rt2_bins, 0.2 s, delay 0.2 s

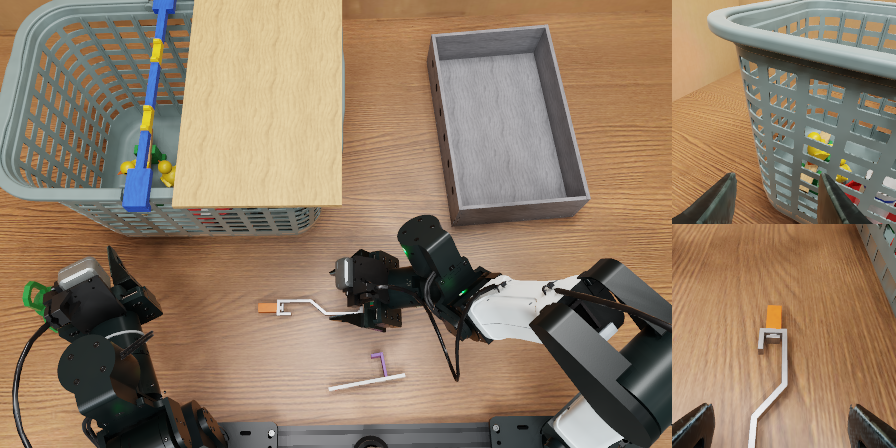R 210 59 60, 3 87 -49, 100 -1 4, 64. L 221 352 225, 89 41 -17, 42 -91 2, 38. Camera 21 35 895, 34 3 -94, -2 -100 -4

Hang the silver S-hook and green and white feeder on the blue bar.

0 128 128 128 128 127 127 79 128 128 128 128 128 128 151
